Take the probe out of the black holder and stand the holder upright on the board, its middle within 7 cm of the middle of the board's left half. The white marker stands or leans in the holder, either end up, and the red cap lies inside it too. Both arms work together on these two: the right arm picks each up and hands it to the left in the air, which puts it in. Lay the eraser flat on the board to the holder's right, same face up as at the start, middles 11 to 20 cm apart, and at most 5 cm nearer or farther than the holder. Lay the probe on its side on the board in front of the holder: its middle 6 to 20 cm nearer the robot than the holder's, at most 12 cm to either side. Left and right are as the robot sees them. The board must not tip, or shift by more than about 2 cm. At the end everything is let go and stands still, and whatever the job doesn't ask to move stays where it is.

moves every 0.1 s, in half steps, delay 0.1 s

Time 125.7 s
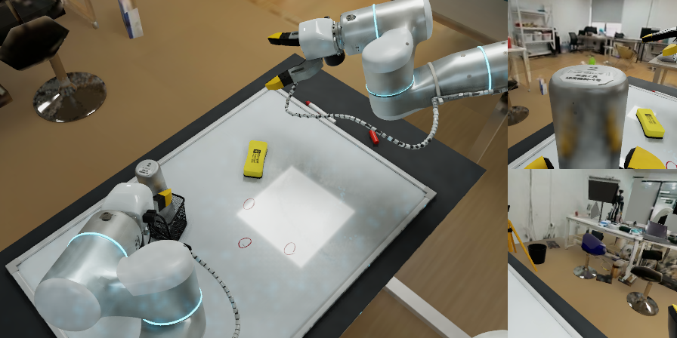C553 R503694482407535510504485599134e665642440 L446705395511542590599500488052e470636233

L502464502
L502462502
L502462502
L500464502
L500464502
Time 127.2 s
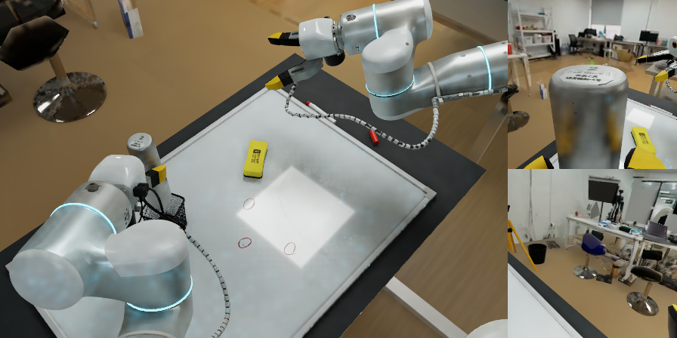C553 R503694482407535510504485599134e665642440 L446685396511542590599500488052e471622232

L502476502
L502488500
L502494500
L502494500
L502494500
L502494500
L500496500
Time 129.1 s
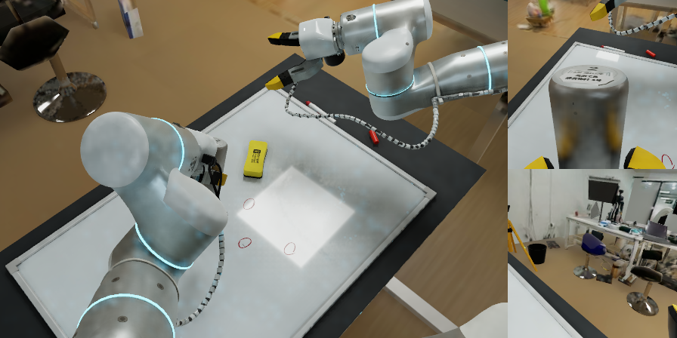C553 R503694482407535510504485599134e665642440 L480697393523582553589505454052e476588256

L541654365423522539490e546424651
L504638344425518543490e549444648
L474614334431514542490e548464639
L454586345441510541490e544480623
L445556366453508537490e537494602
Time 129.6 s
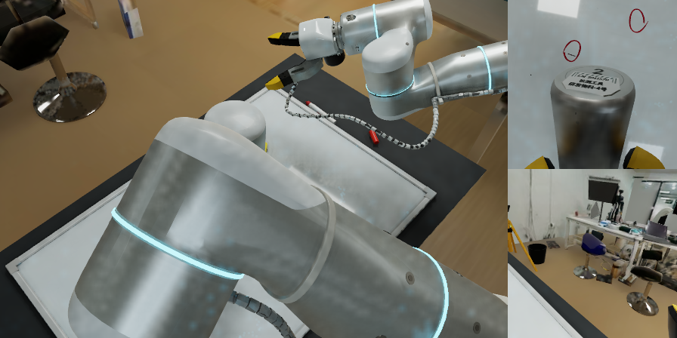C553 R503694482407535510504485599134e665642440 L481732350488598484580500440051e488571291

L451534400464506529490e527502577
L470518444480504517490e515504548
L488508484493502505490e505504521
L493504497
L496502501
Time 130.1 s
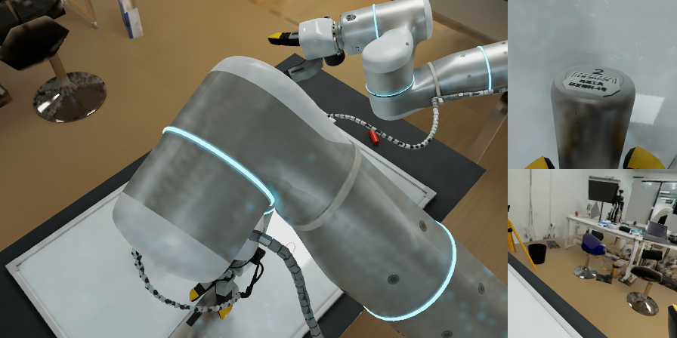C553 R503694482407535510504485599134e665642440 L475736337475591468579500438051e492570303

L496502499
L496502499
L496502499
L497502496
hold
hold
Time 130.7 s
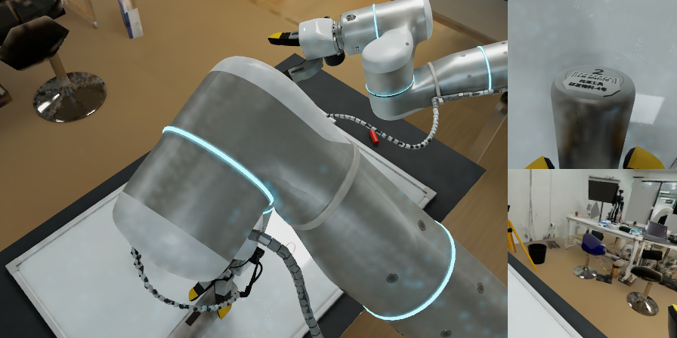C553 R503694482407535510504485599134e665642440 L475736337475591468579500438051e492571304

hold
hold
L498508500
L498516502
L498522500e465530483
L500526500e456538474
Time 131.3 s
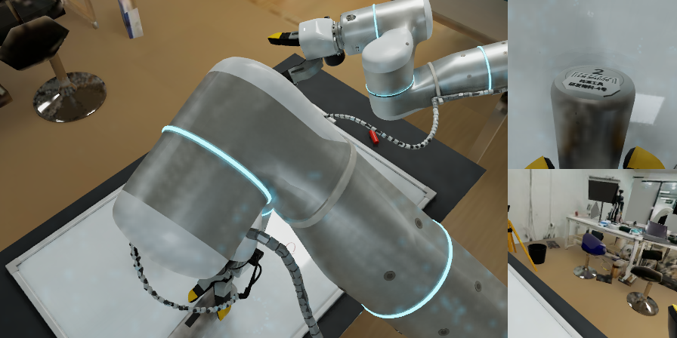C553 R503694482407535510504485599134e665642440 L474738336474591468578500438051e491572304

L503526504
L500524502
L500516500e471528480
L500512500e467528468
L501506504502498500530
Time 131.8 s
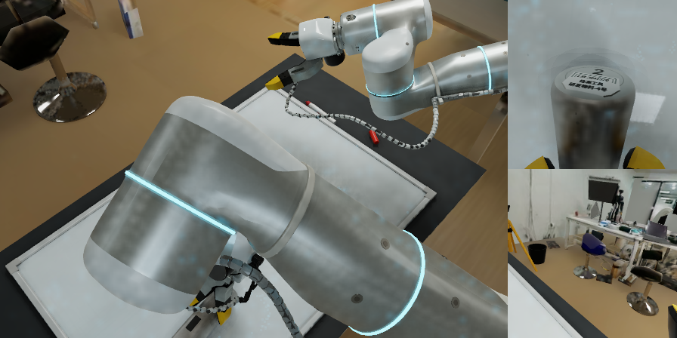C553 R503694482407535510504485599134e665642440 L474743336474591468578500438051e484579300

L498502502500500500530
L500500500500500500524
L502500502500500500505
hold
hold
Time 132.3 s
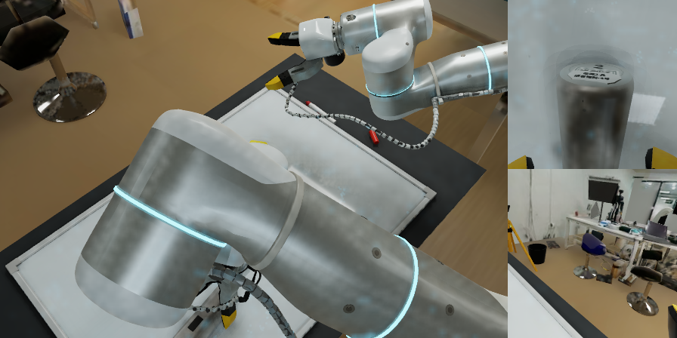C553 R503694482407535510504485599134e665642440 L474744336474591468578500438079e482580298

hold
L502492500500500500531
L502482500500500500531
L500474500502500500517
L498470500e494492460
L498470500e492494459
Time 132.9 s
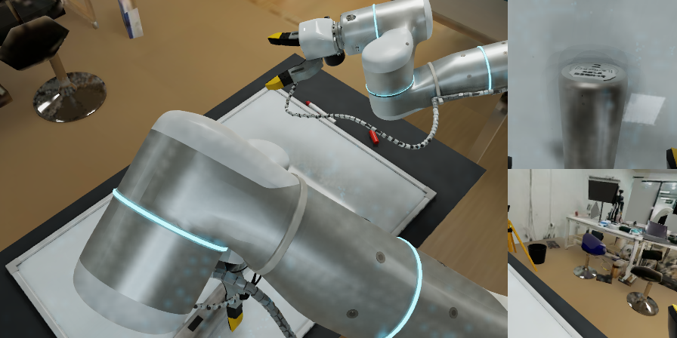C553 R503694482407535510504485599134e665642440 L474741336474591468578500438109e483579296

L501470504
L498470502
L500470500
L500470500
L500470500e500490470
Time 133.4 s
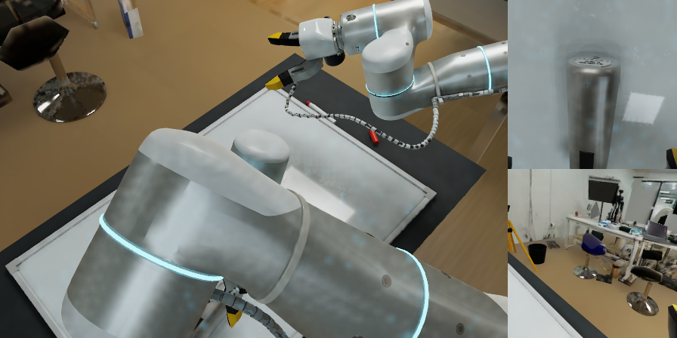C553 R503694482407535510504485599134e665642440 L474734337474591468578500438109e483576289

L498470500e500492470
L499470504
L500470502
L500472500
L500484500
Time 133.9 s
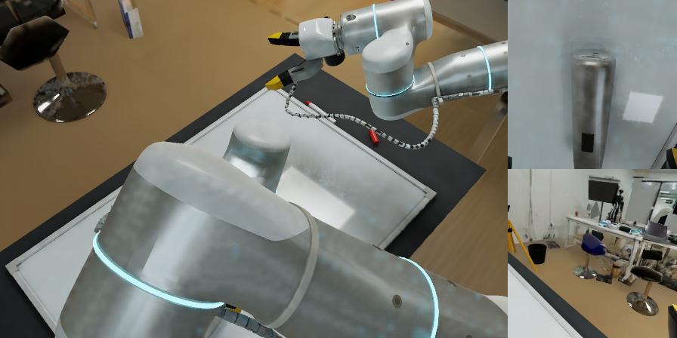C553 R503694482407535510504485599134e665642440 L474728337475591468578500438109e483574284

L498492500
hold
hold
L494496515502498500500e496506499
L474490558508494499500e481524495
L448480617518488495500e460552490
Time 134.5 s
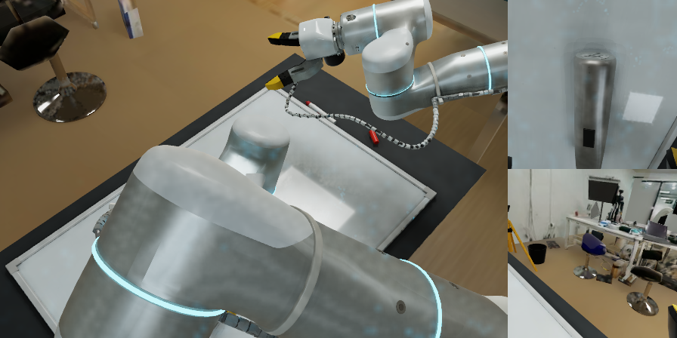C553 R503694482407535510504485599134e665642440 L473726339475592469579501439109e482575282

L428466664527482492500e448576487
L413450686533476491500e444592490
L409436687535472487500e447598497
L415432670534472481500e454598505
L423434640530474482500e465590509
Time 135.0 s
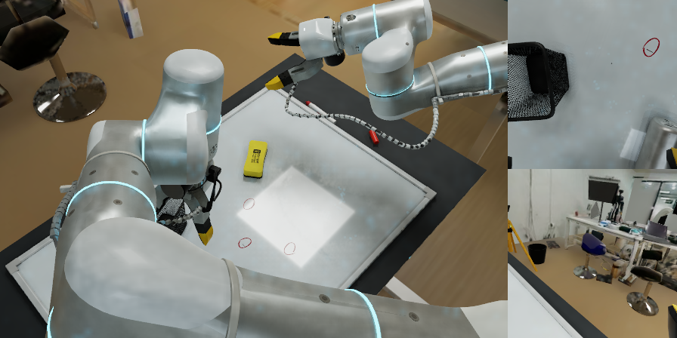C553 R503694482407535510504485599134e665642440 L457715376489598487589504454109e471593280

L438446602522478485500e475570512
L461466564514486488500e487544510
L482486531507494495500e495518507
L495498509
hold
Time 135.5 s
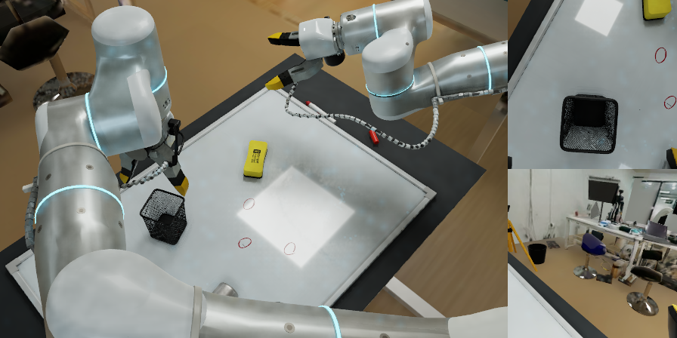C553 R503694482407535510504485599134e665642440 L447706393499600500594500467109e466606281

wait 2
L500510502
L500518500
L500528498
L500530498500502498500
L499532496
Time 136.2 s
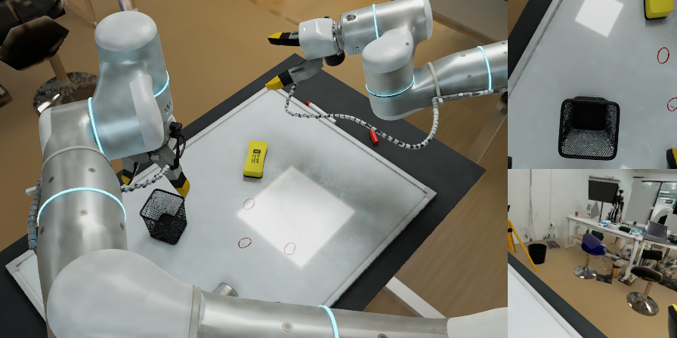C553 R503694482407535510504485599134e665642440 L447710394499600500594501466109e466608282

L497532496
L497532496
L498532498498502500500
L498532498
L498530498
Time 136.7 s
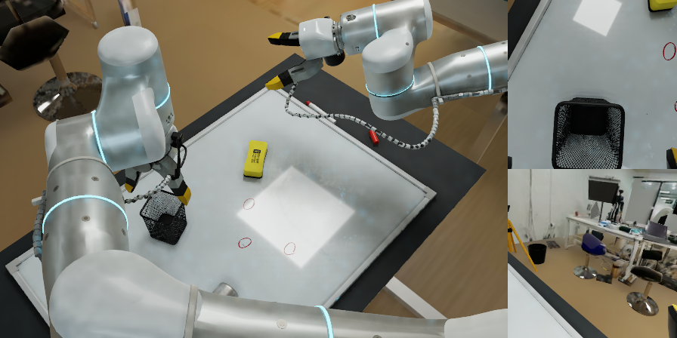C553 R503694482407535510504485599134e665642440 L447717394500600500594500465109e465611283

L497530496
L497532496
L497532496
L497532496
L498520498
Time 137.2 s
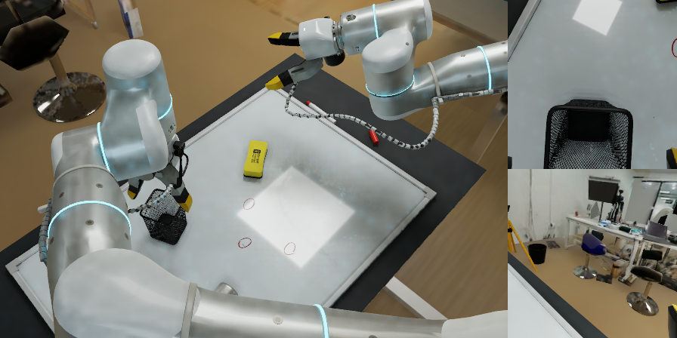C553 R503694482407535510504485599134e665642440 L447723394500600500594500465109e465613284

L498518498
L498520500
L497518496
L497514496
L496510499
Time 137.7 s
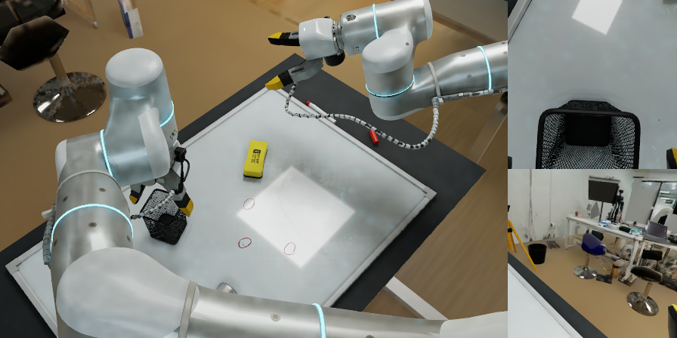C553 R503694482407535510504485599134e665642440 L447728394500600500594500465109e465615285

L498508498500502500460
L498504498500502500460
L498502498500500500460
L498502498500500500460
L498502498500500500460
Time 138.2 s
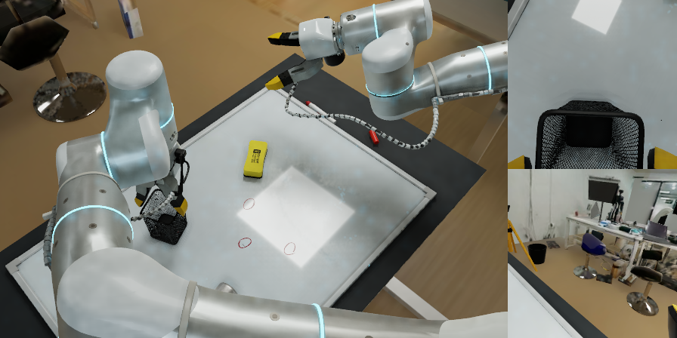C553 R503694482407535510504485599134e665642440 L447729394500600500593500464082e465615285

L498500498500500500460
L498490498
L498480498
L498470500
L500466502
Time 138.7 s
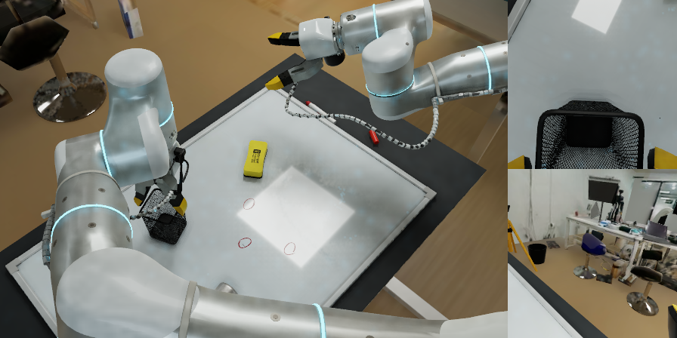C553 R503694482407535510504485599134e665642440 L447727393500600500593500464082e465615285

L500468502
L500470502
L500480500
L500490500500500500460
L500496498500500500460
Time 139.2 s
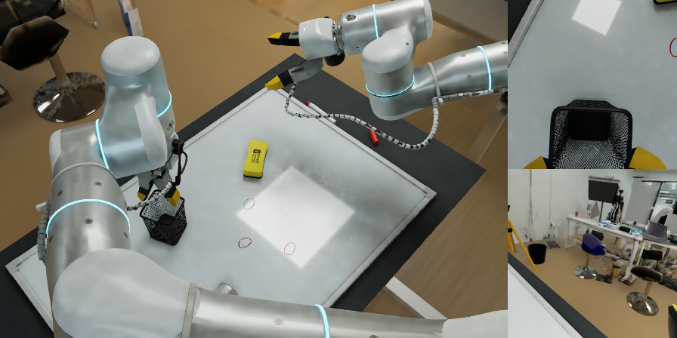C553 R503694482407535510504485599134e665642440 L447721394500600500593500464039e465612284

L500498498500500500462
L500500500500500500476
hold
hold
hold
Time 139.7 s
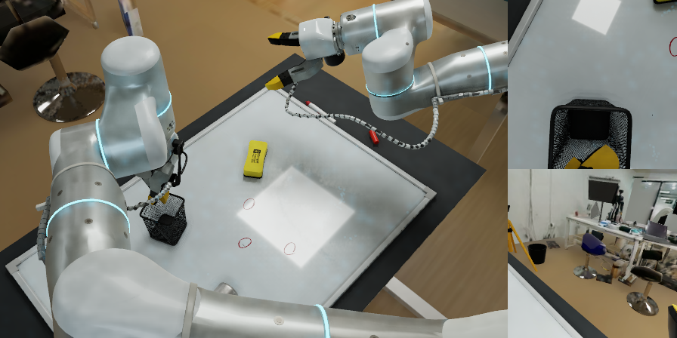C553 R503694482407535510504485599134e665642440 L447721394500600500593500464000e465612284

L500500500500500500540
L500500500500500500540
L500500500500500500540
L500500500500500500540
L500500500500500500540
L500500500500500500540
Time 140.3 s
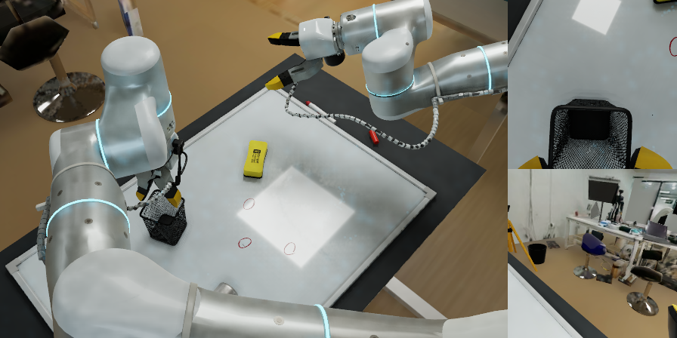C553 R503694482407535510504485599134e665642440 L447721394500600500593500464068e465612284

L500500500500500500534
L500500500500500500519
L500500500500500500506
hold
hold
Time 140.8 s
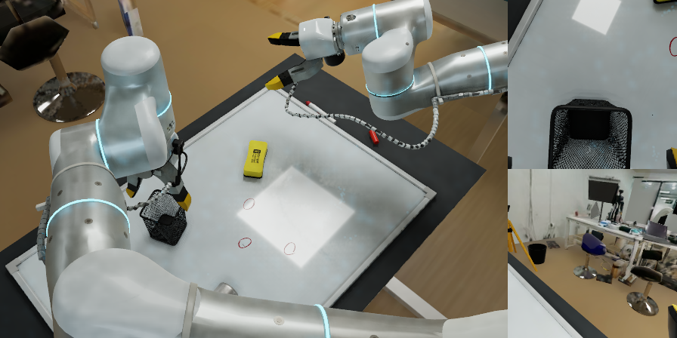C553 R503694482407535510504485599134e665642440 L447721394500600500593500464109e465612284

hold
L500510500
L500520498
L501528496
L501530496
L500522498
L500520498
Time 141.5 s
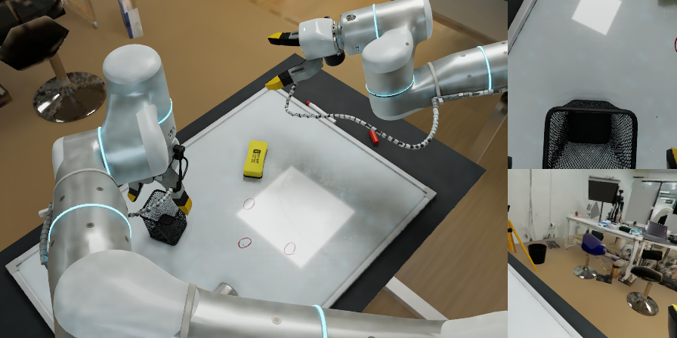C553 R503694482407535510504485599134e665642440 L447725393500600500593500464109e465614284

L500520500
L500518498
L500516500
L500512500
L502508500500500500460
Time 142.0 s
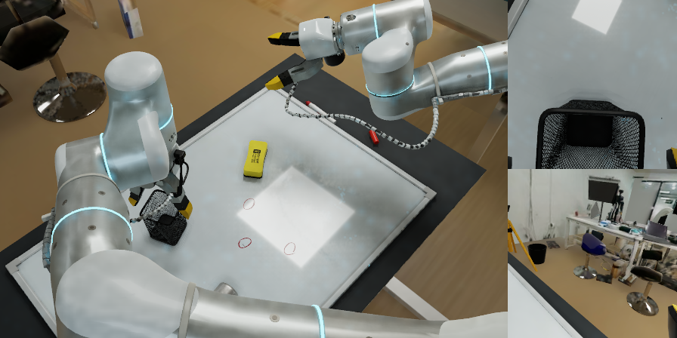C553 R503694482407535510504485599134e665642440 L447729393500600500593500464109e464615285

L500504500500500500460
L500502502500502500460
L500502500500502500460
L500502500500500500460
L500502500500500500460
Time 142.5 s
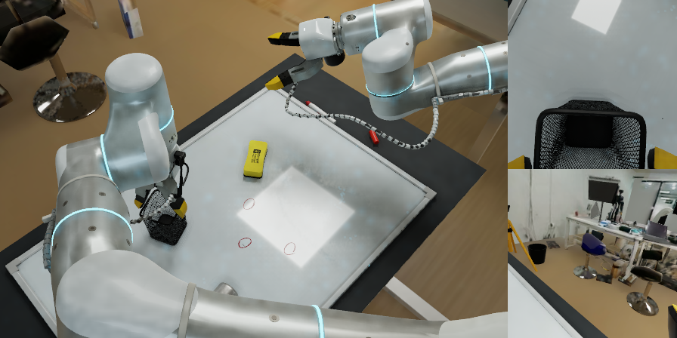C553 R503694482407535510504485599134e665642440 L447729393500600500593500464082e464615285

L502492500
L502482500
L500472500
L498466502
L498466502
L500468502
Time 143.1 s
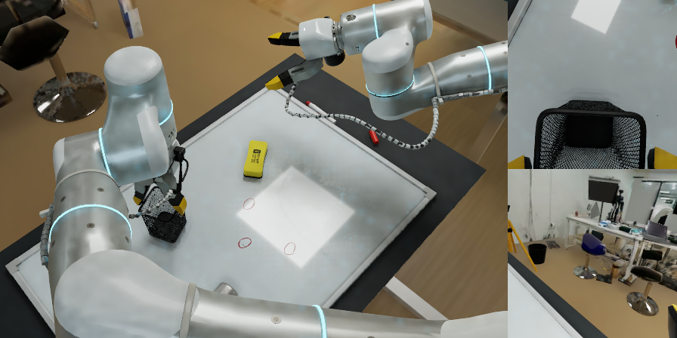C553 R503694482407535510504485599134e665642440 L447724393500600500593500464082e465614284

L500478500
L500488500
L500496498
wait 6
L495498482500506500490e498500484
L487498437498518502490e495502436
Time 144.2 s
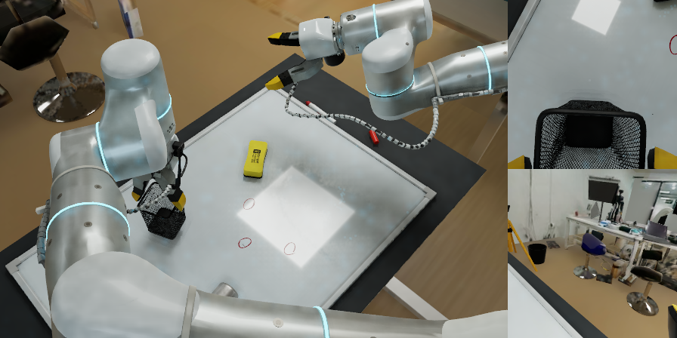C553 R503694482407535510504485599134e665642440 L447722393500600500593500463082e465613280

L479502384498534502490e495512378
L486506344500542498490e501522334
L498512333502540498490e514528318
L509518351502534498490e523530337
L516514399500522498490e523524390
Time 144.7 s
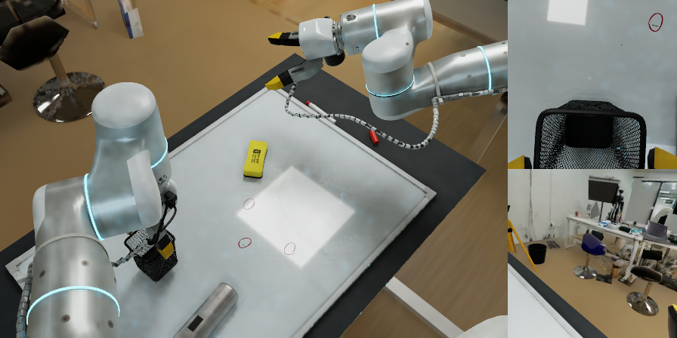C553 R503694482407535510504485599134e665642440 L444723364499600500575501433082e465617254

L511506452500506498490e513512448
L504500487
hold
hold
hold
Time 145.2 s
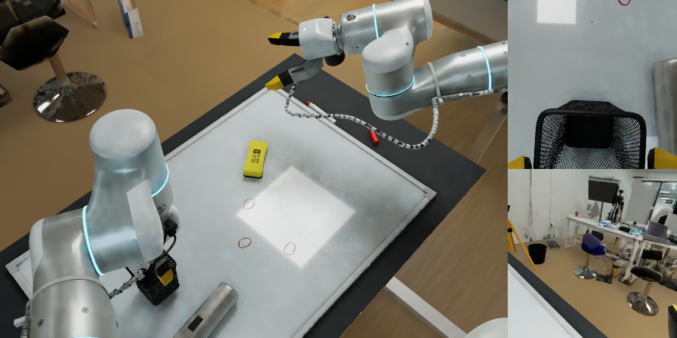C553 R503694482407535510504485599134e665642440 L446725355500600500571500429082e467619242

L502508502
L500516502
L500522500
L500524500
L500518500
L500512500
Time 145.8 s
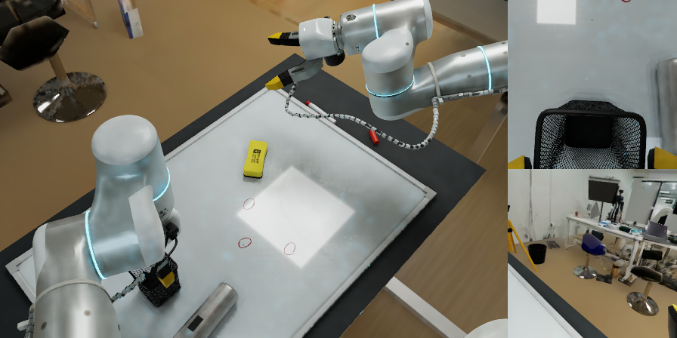C553 R503694482407535510504485599134e665642440 L446728355500600500571500429082e467621242

L498506502500502500521
L498504502500502500521
L498504502500500502517
hold
hold
